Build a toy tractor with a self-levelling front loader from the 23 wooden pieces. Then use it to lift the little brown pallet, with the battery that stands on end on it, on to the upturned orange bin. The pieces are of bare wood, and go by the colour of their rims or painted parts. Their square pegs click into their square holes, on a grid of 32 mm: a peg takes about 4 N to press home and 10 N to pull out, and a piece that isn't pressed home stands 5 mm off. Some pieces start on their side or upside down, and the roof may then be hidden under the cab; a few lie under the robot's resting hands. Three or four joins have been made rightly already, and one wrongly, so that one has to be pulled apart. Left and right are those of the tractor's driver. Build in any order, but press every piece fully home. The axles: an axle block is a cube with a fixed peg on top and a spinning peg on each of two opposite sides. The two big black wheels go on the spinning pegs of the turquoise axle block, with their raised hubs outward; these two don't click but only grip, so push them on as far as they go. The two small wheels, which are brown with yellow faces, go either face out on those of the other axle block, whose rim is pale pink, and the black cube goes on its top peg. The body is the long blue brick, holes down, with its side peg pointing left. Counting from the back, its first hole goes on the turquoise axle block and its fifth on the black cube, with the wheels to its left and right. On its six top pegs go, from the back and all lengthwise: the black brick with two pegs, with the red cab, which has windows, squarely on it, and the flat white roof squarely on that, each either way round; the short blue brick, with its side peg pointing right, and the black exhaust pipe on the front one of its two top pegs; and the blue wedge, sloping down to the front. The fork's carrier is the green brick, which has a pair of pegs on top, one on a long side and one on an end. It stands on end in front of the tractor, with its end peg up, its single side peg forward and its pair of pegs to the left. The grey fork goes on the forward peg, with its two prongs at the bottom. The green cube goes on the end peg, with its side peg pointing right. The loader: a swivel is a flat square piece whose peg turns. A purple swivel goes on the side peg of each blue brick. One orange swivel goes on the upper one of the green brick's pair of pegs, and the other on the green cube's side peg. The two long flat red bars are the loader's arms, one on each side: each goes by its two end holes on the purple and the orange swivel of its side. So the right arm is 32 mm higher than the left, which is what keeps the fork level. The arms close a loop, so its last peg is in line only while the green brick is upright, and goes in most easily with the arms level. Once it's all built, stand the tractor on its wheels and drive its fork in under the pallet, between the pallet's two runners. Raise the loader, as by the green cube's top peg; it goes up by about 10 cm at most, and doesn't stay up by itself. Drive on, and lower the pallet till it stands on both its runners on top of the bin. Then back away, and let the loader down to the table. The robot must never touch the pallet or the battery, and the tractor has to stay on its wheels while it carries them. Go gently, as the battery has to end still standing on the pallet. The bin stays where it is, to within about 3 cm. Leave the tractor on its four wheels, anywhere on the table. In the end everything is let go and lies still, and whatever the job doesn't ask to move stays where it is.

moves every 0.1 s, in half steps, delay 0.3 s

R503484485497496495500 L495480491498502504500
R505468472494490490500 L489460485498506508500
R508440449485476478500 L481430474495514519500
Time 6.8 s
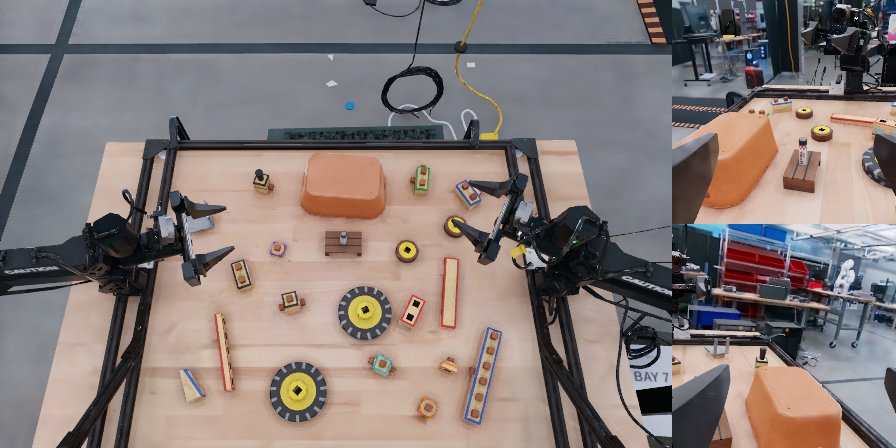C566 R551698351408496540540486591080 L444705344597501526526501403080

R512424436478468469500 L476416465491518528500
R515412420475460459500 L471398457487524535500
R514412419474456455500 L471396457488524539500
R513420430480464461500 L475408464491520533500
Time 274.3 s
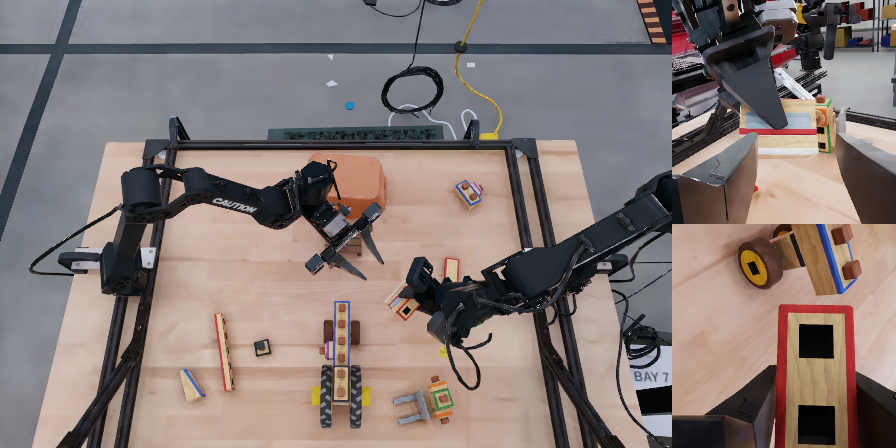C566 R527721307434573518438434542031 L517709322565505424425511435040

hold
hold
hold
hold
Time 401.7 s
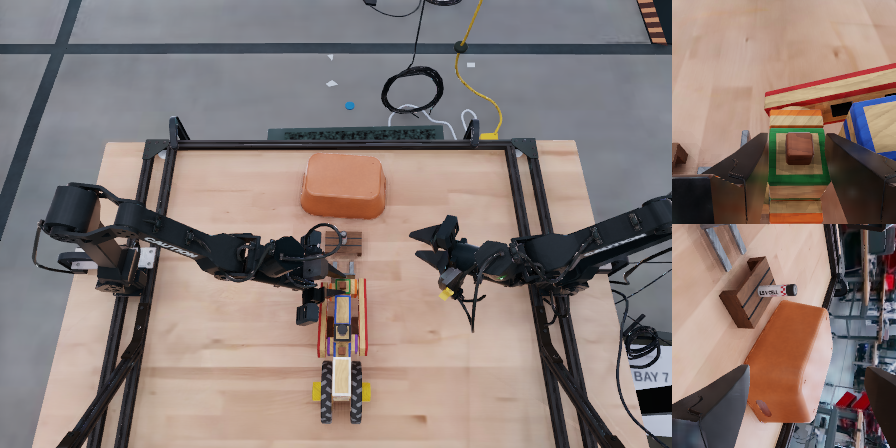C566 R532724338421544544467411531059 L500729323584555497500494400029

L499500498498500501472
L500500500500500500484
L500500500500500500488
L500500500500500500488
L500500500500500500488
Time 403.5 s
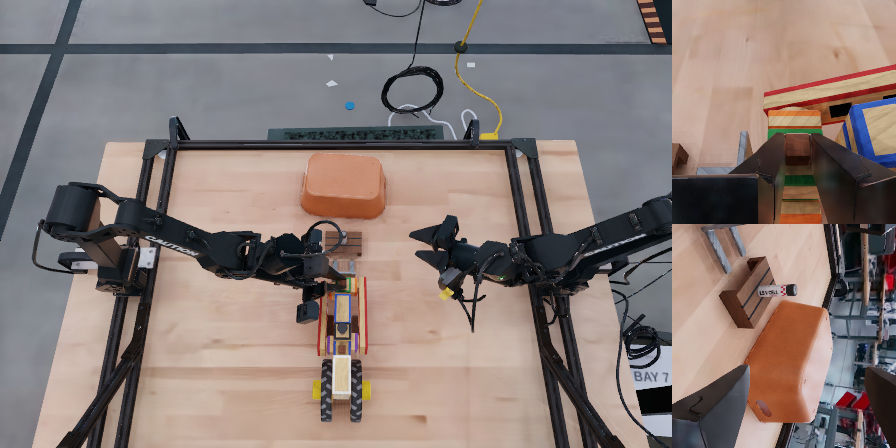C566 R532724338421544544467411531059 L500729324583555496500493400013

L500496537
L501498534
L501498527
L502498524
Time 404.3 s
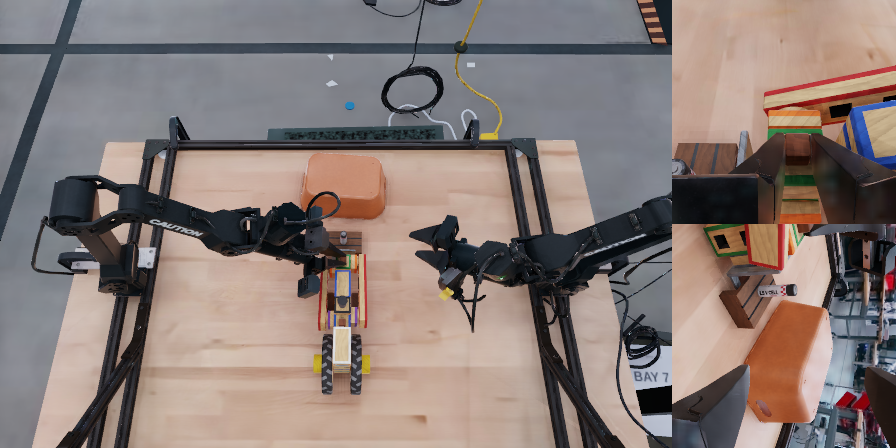C566 R532724338421544544467411531059 L500729336583555496500493400013

L500486500
L501484502
L500480500
L500476500
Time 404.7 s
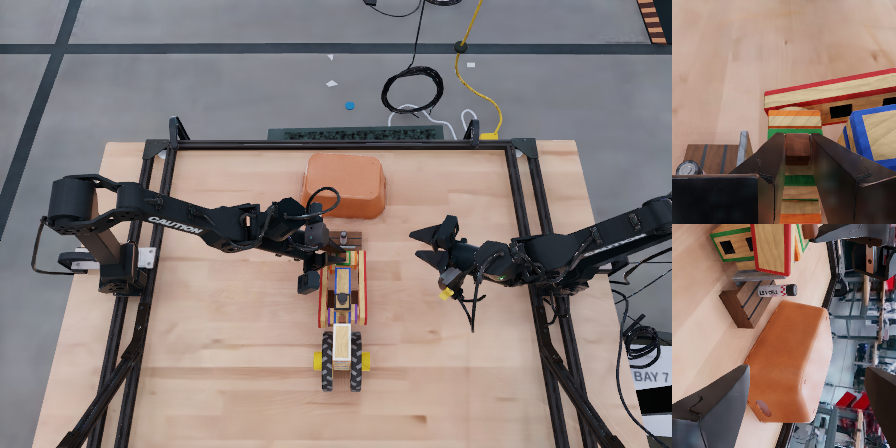C566 R532724338421544544467411531059 L500728337583555496500493400013

L502468499
L500462500
L498458501502500499490
L498456501
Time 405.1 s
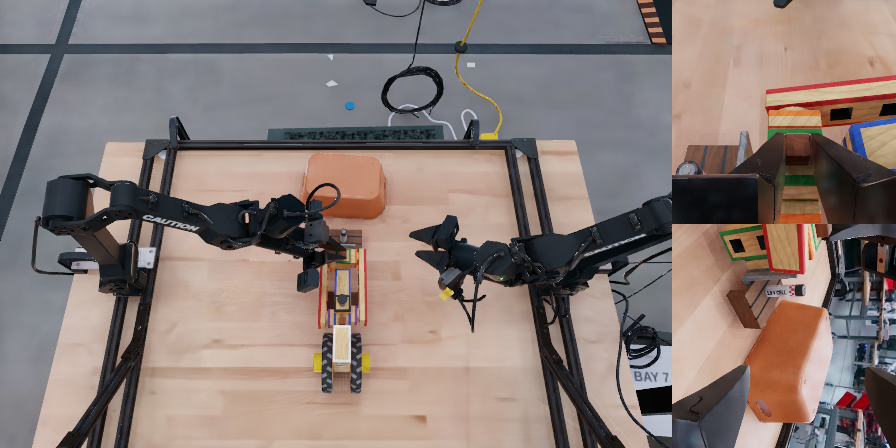C566 R532724338421544544467411531059 L500724337583555496500493400013

L500454500
L499456498
L499458498
L500462500
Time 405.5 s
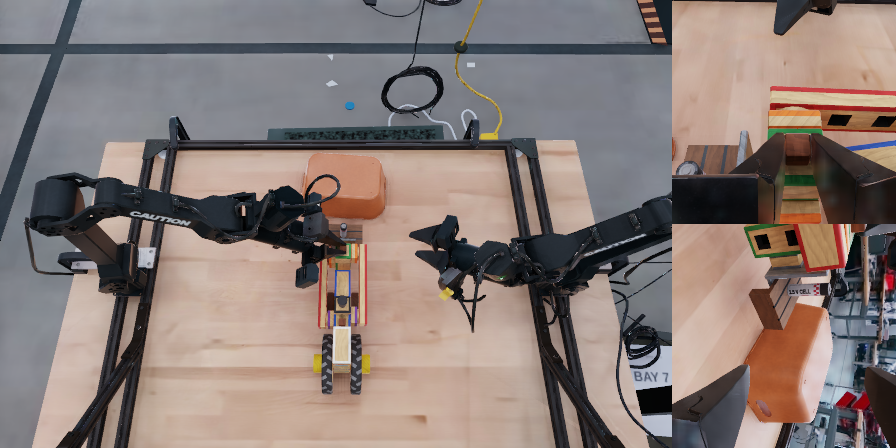C566 R532724338421544544467411531059 L500716337583555496500493400013

L500466500
L500470500
L500476500
L499482503
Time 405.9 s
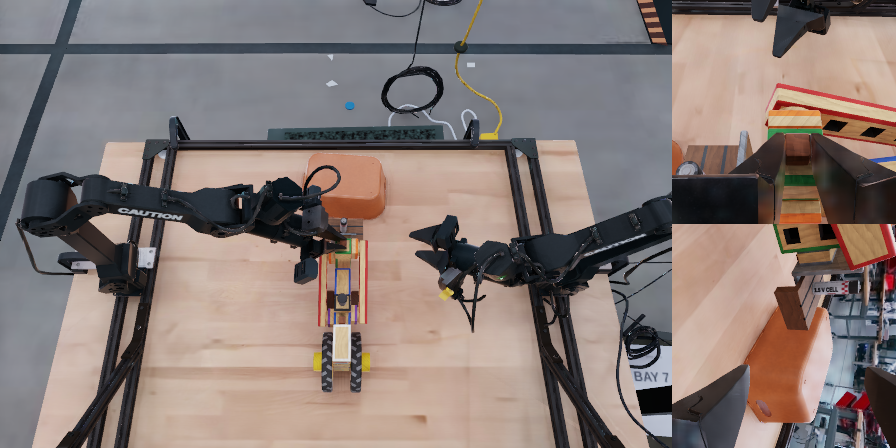C566 R532724338421544544467411531059 L500709337583555496500493400013

L500488500
L500494500
L500496500
hold
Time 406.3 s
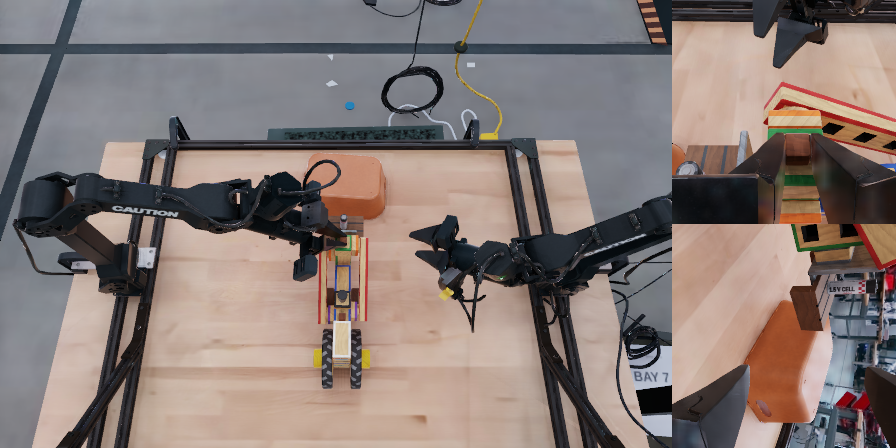C566 R532724338421544544467411531060 L500705337583555496500493400013

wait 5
L499500507
L500498516
L500500525
L501498530
L500502537
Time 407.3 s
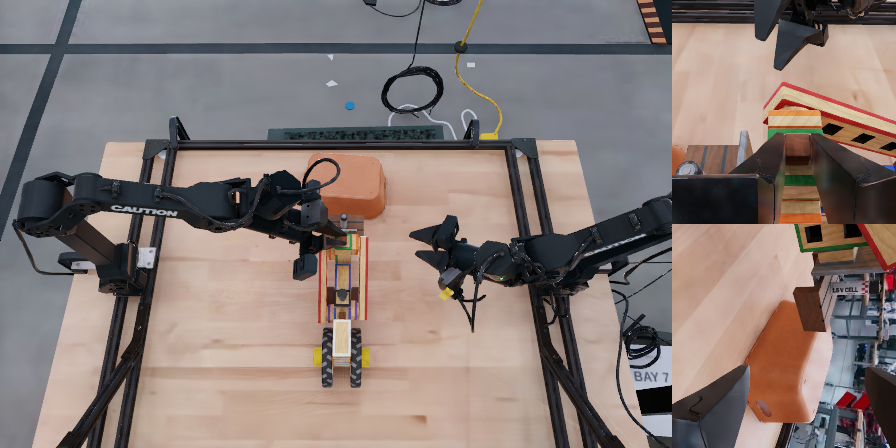C566 R532724338421544544467411531060 L500705338583555496500493400013

L503498542502500499490
L501500546
L501500546
L502500545
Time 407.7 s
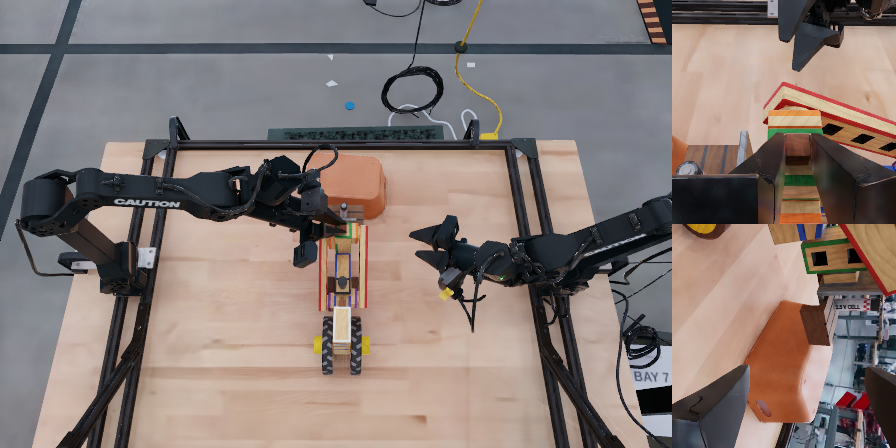C566 R532724338421544544467411531060 L500705344583555496500493400013

L502500545
L501498546
L501498546
L502498545
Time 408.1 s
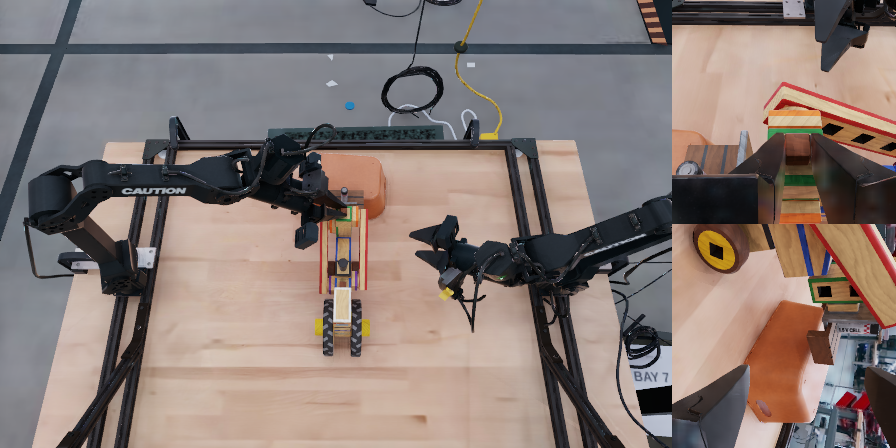C566 R532724338421544544467411531060 L500705353584555496500493400013

L502500545
L501500538
L501498534
L501502530
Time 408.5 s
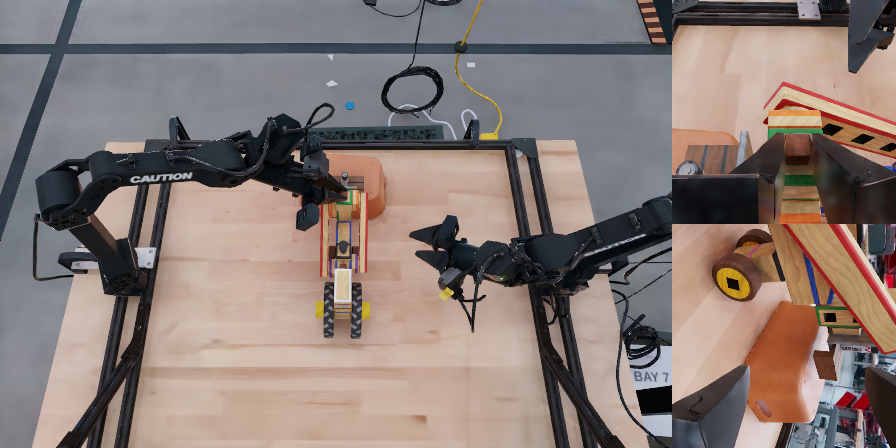C566 R532724338421544544467411531060 L501705362584555496500493400013

L500504525
L501508513
L500510504
L500514500
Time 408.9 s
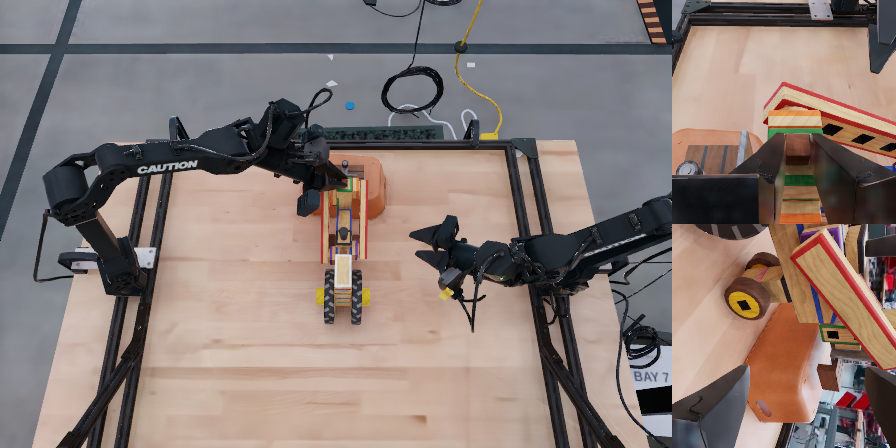C566 R532724338421544544467411531060 L501705369584555496500493400013

L500514500
L502512499
L501510502
L500508500
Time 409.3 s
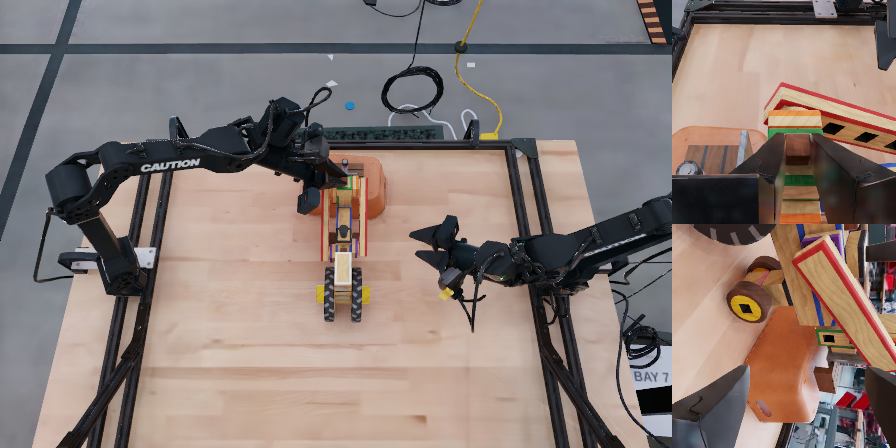C566 R532724338421544544467411531060 L501706370584554496500493400013

L500504500
hold
hold
hold
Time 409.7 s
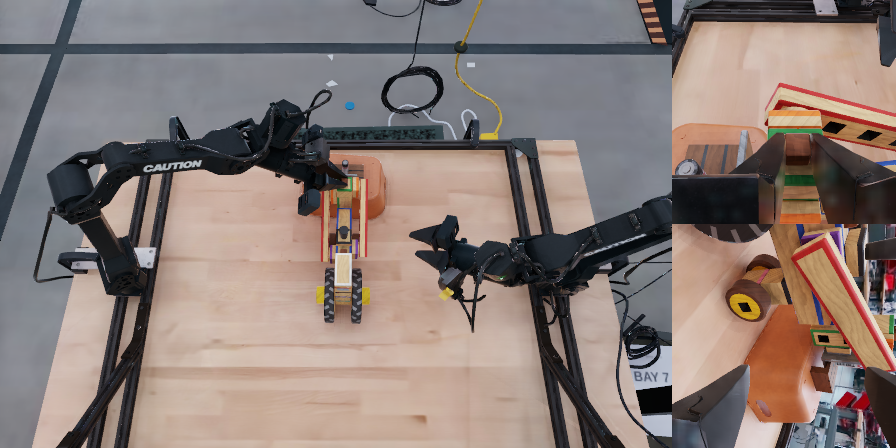C566 R532724338421544544467411531060 L501708370584554496500493400013

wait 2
L501502493
L499506489
L500506479
L500502472
L499500466
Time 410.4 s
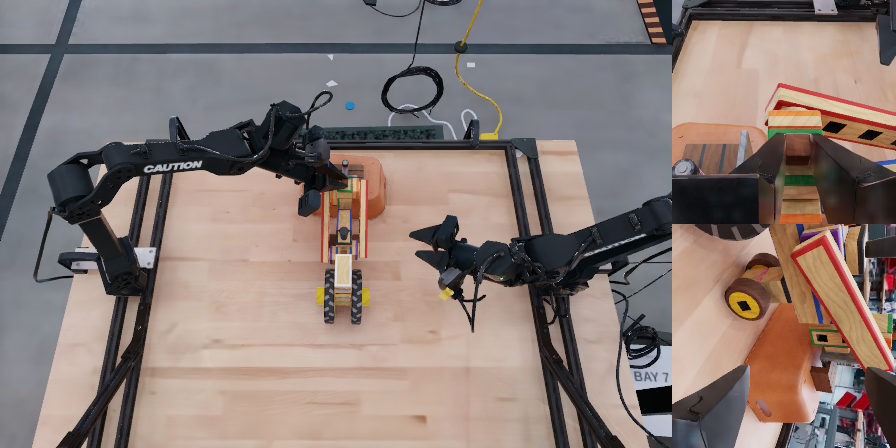C566 R532724338421544544467411531060 L501708369584555496500493400013

L498500464
L498500464
L498498464
L500498463
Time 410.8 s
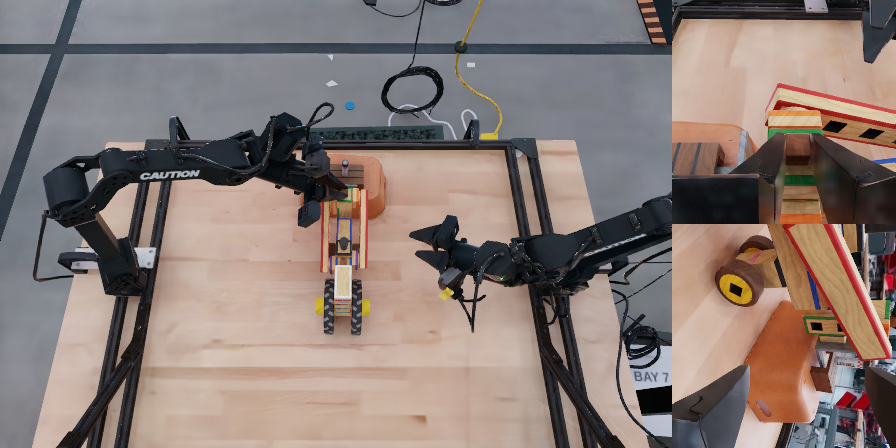C566 R532724338421544544467411531060 L501709364584555496500493400013

L499498462
L500504459
L499508454
L499528466
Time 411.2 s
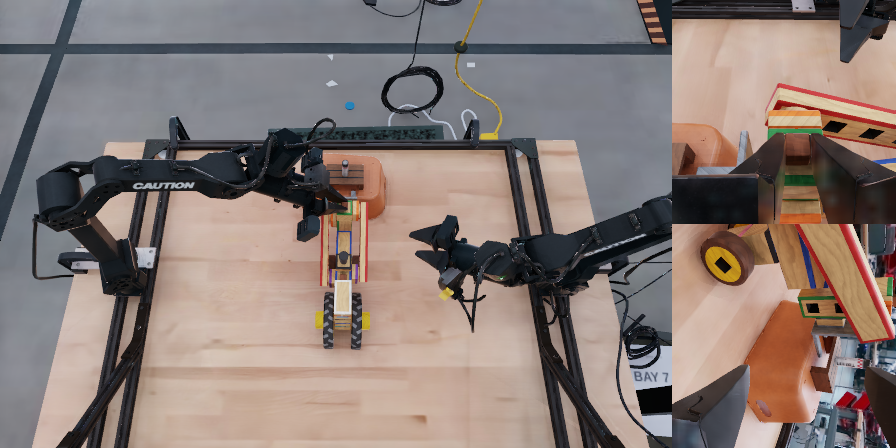C566 R532724338421544544467411531060 L501709356584555496500493400013

L500546479
L501552493
L502550495
L502544495
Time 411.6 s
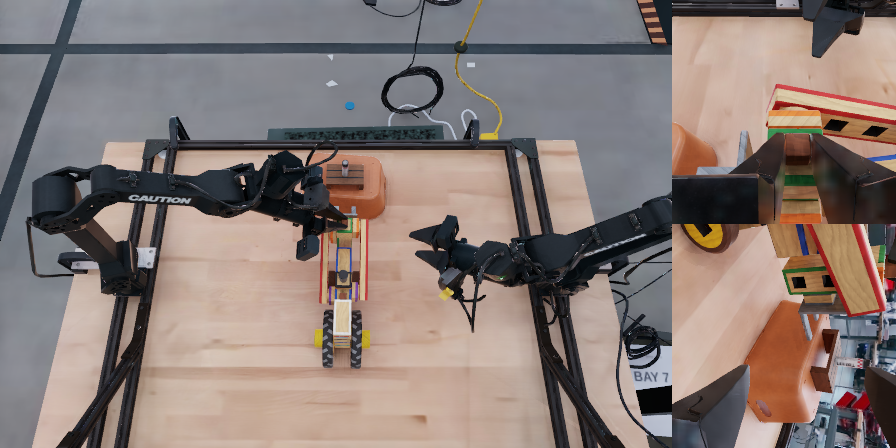C566 R532724338421544544467411531060 L501712348584554496499494400013

L501540497
L502532499
L500530500
L500524500
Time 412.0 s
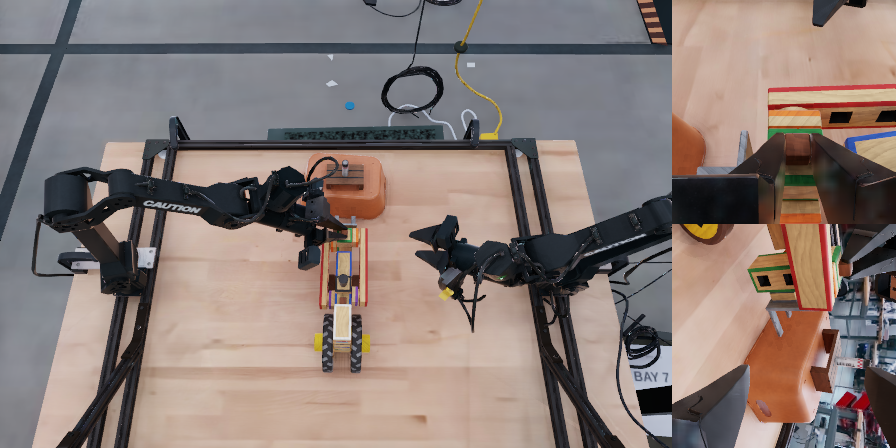C566 R532724338421544544467411531060 L501722347584555496499494400013

L501522502
L501516502
L500512500
L498506501
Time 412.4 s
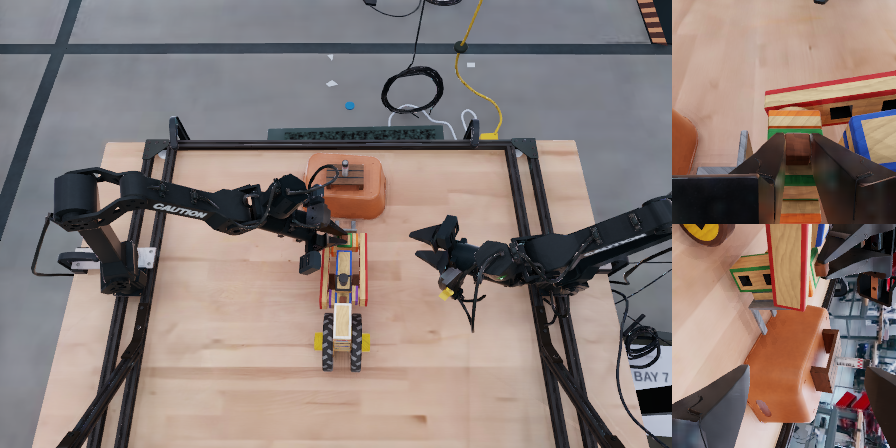C566 R532724338421544544467411531060 L501727347584555496499494400013

hold
hold
hold
L501500502499500498514
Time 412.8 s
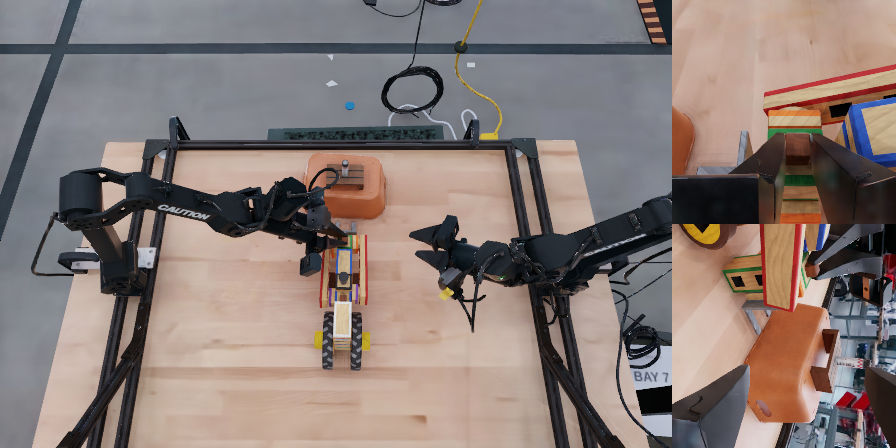C566 R532724338421544544467411531060 L501729347584555496499494400013

L500500500499500498508
L500500500500500500505
hold
hold
hold
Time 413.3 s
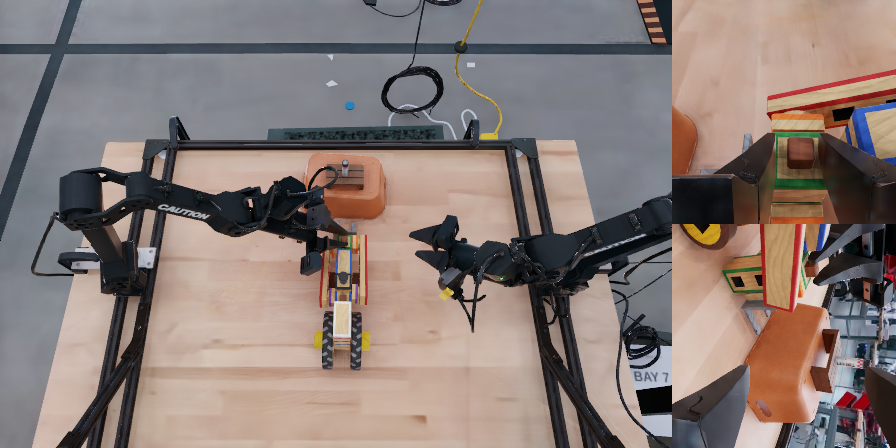C566 R532724338421544544467411531060 L501729347584554496500494400021

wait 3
L484490500
L468480500
L457474501
L453472502
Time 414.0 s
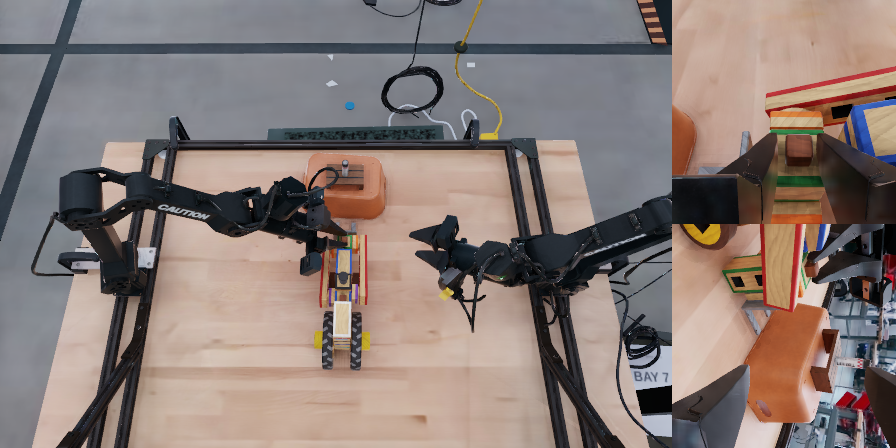C566 R532724338421544544467411531060 L501729347584554496500493400020

L470482501
L490494499
hold
hold
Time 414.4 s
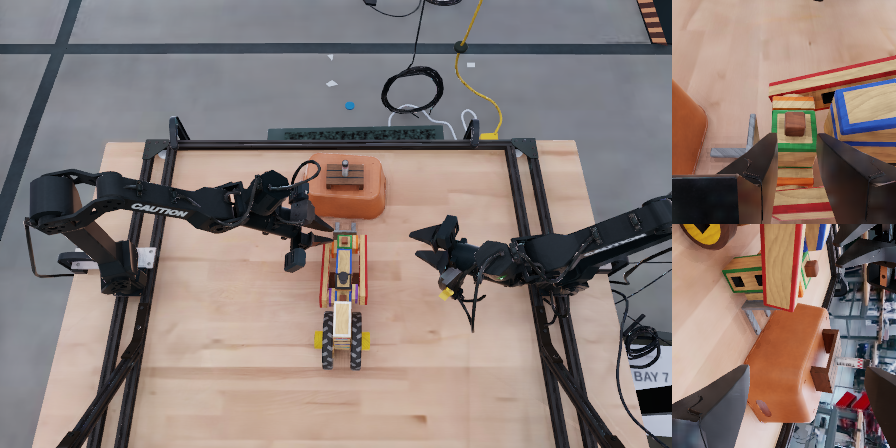C566 R532724338421544544467411531060 L493724348584554497500493400020

hold
hold
L481492495499496503540
L463484491497492506540
L436472481495484512540
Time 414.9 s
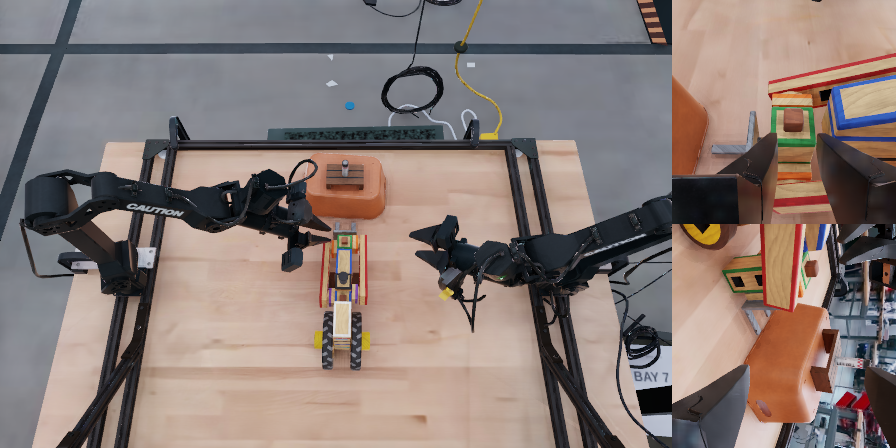C566 R532724338421544544467411531060 L492723347584554496500493400020

L416462474495478516528
L399454468501468513516
L390450468504462511506
L387448467510462497500
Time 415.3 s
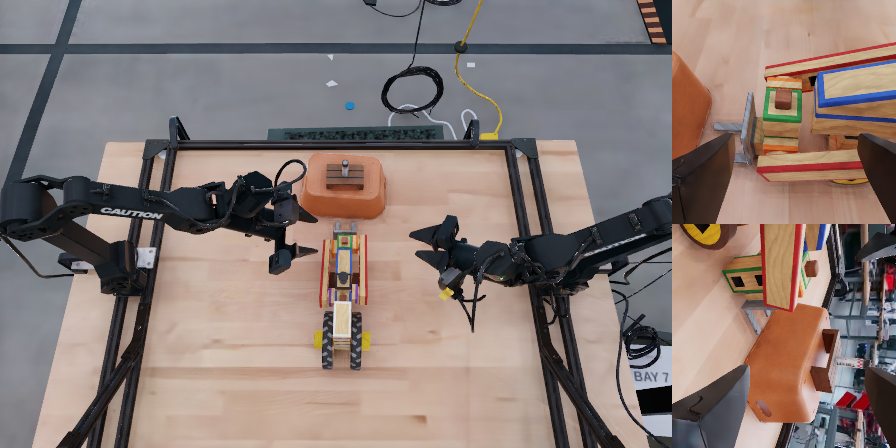C566 R532724338421544544467411531060 L483719345581558501507492401068

L388444469514462485500
L390452468515470473500
L394452468513478465500
L410460471509490467500
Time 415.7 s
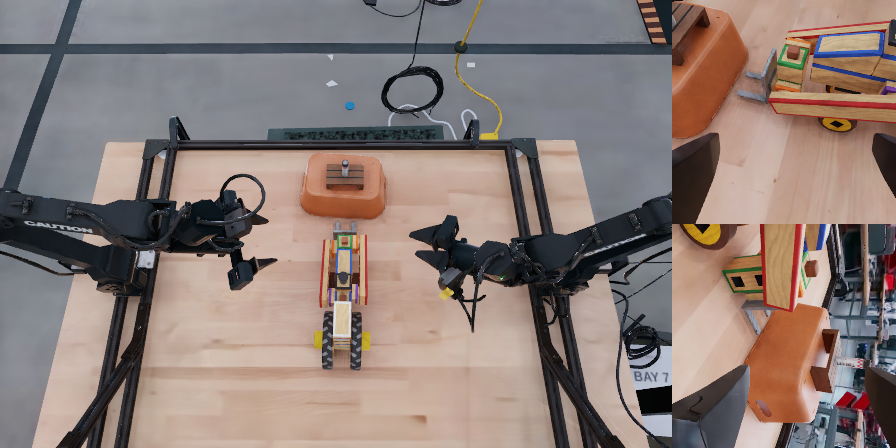C566 R532724338421544544467411531060 L461708338576560524531498405079

L423462474506496469500
L444472483503496477500
L461478488503500485500
L480488497501498493500
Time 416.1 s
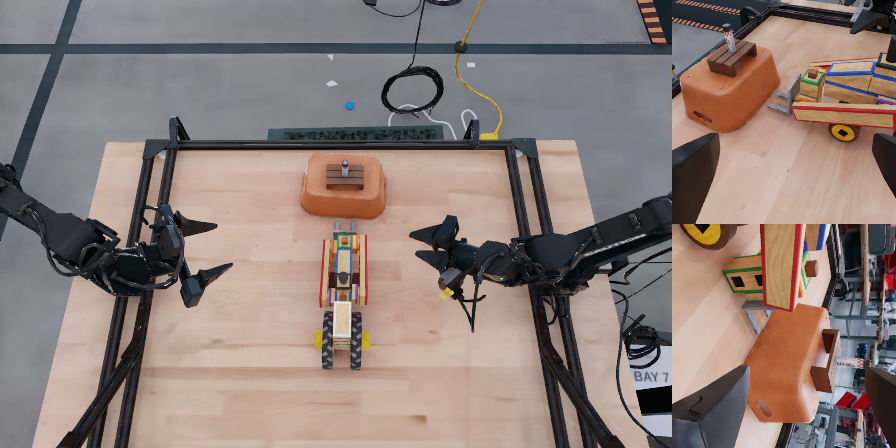C566 R532724338421544544467411531060 L441698332584539538542498409079

L494496497
hold
hold
hold
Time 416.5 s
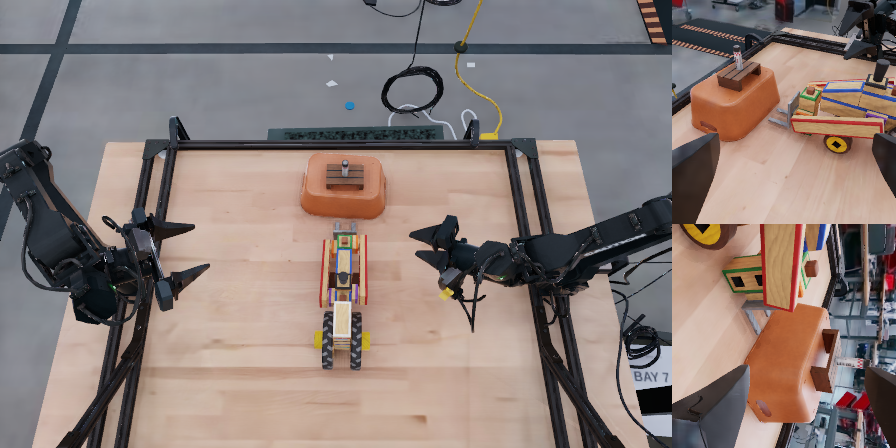C566 R532724338421544544467411531060 L434694330587530539543493410079

hold
hold
hold
hold
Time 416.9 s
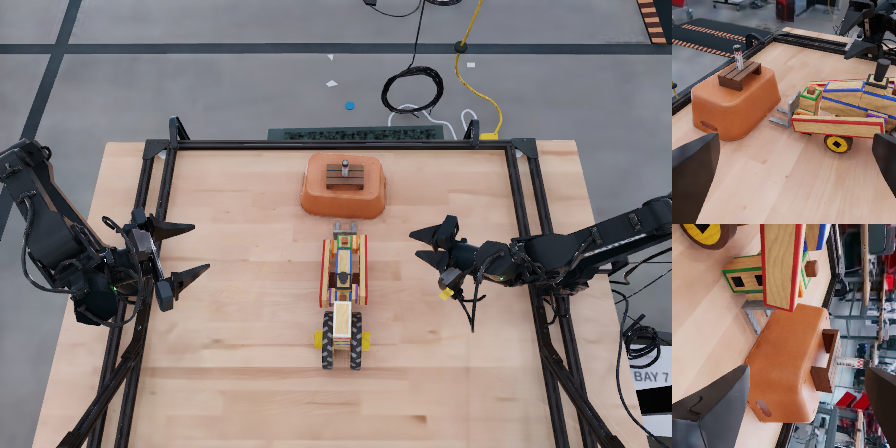C566 R532724338421544544467411531060 L434694330587530539543494410079

hold
hold
hold
hold
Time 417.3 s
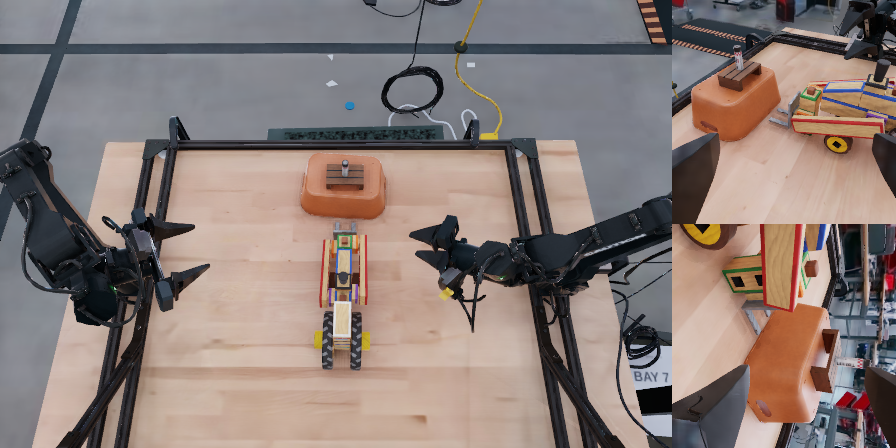C566 R532724338421544544467411531060 L434694330587530539543494410079

hold
hold
hold
hold
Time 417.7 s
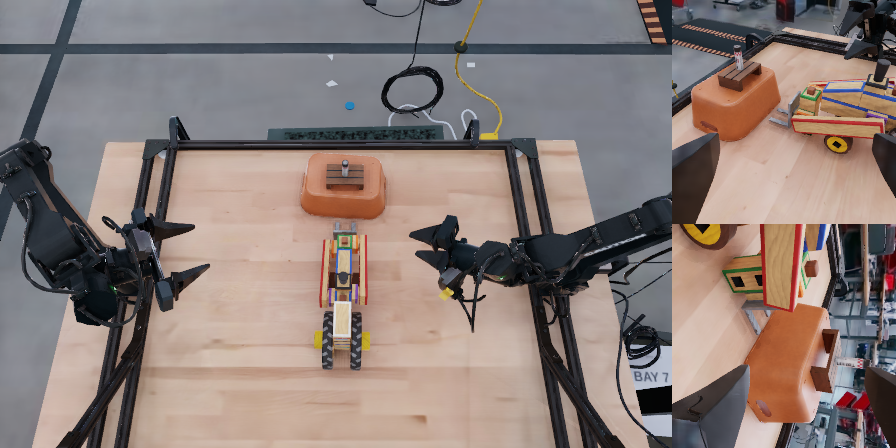C566 R532724338421544544467411531060 L434694330587530539543494410079

done
